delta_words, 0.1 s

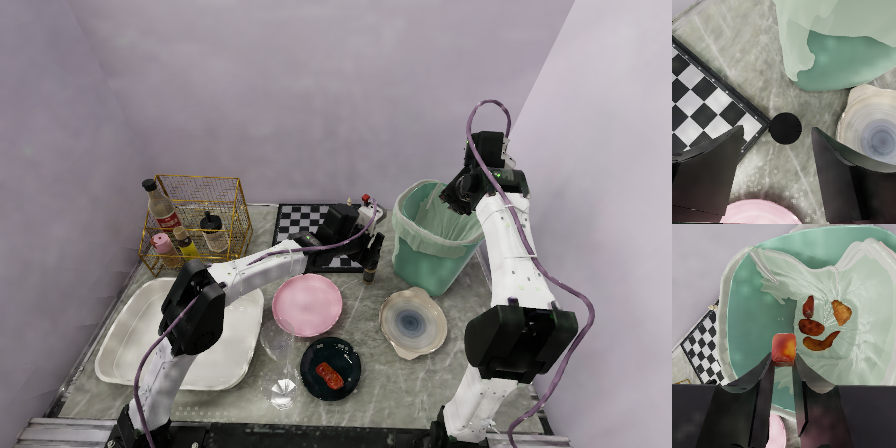R 296 487 563, 23 64 73, 74 37 -56, 16. L 104 642 537, 67 47 58, 66 -1 -75, 64. Camera 803, 2 71 70, 100 -2 0

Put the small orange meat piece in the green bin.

R right 5 up 20 away 9 tipaway 5 tipright 1 close 16 L right 5 down 17 near 2 tipnear 1 tipleft 1 open 1
